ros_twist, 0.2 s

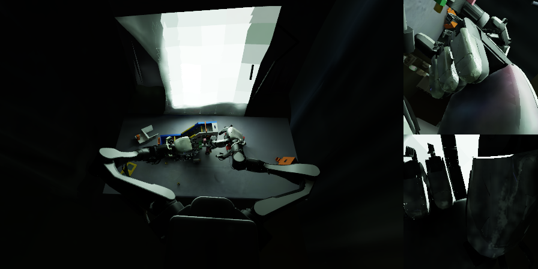R 407 -17 247, 36 84 -41, -90 43 8, 54, tips 28 110 75, 30 31 81, 27 73 8, 43 70 -3, 56 69 -17. L 325 120 168, -18 -49 -85, 45 -81 37, 14, tips 28 -89 77, 28 -48 79, 22 -72 16, 38 -71 6, 54 -70 -5. Camera -198 31 1221, 54 4 -84, 9 -100 2

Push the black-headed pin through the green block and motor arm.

right_twist: {linear: {x: 0.000, y: 0.000, z: 0.000}, angular: {x: 0.00, y: 0.00, z: 0.00}}
right_gripper: {position: 0.050}
right_thumb: {thumb_x: 0.000, thumb_y: 0.000, thumb_z: 0.000}
right_index: {index_x: 0.000, index_y: 0.000, index_z: 0.000}
right_middle: {middle_x: 0.000, middle_y: 0.000, middle_z: 0.000}
right_ring: {ring_x: 0.000, ring_y: 0.000, ring_z: 0.000}
right_little: {little_x: 0.000, little_y: 0.000, little_z: 0.000}
left_twist: {linear: {x: -0.022, y: -0.090, z: -0.015}, angular: {x: -0.41, y: -0.45, z: -0.35}}
left_gripper: {position: 0.000}
left_thumb: {thumb_x: 0.000, thumb_y: 0.000, thumb_z: 0.000}
left_index: {index_x: 0.000, index_y: 0.000, index_z: 0.000}
left_middle: {middle_x: 0.000, middle_y: 0.000, middle_z: 0.000}
left_ring: {ring_x: 0.000, ring_y: 0.000, ring_z: 0.000}
left_little: {little_x: 0.000, little_y: 0.000, little_z: 0.000}
